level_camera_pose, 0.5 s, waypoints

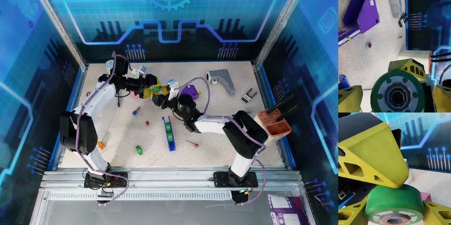R -66 720 528, -72 0 70, 67 30 68, 49. L -75 713 536, 89 44 14, 45 -89 -4, 71. Camera 951, -1 87 49, 100 2 0
R484680382428500570567530568049 L481678384589544514545411496071

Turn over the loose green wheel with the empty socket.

R484680382428500570567530568037 L481678384589544514545411496036
